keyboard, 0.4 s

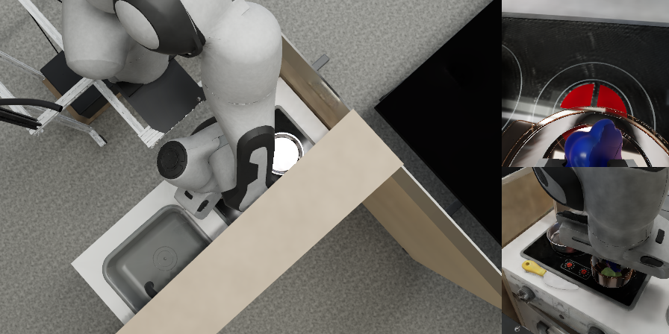R -56 1184 18, 34 93 -13, -60 11 -79, 21. Camera 1217, -1 100 4, 100 1 0

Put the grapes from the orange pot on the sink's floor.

> r8 s1 x21
